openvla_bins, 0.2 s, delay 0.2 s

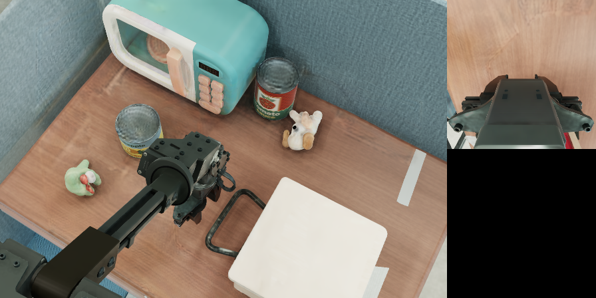R -29 73 751, -2 45 89, 59 -72 37, 34. Camera 765, 0 -44 -90

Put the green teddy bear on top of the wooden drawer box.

93 114 110 129 126 124 225
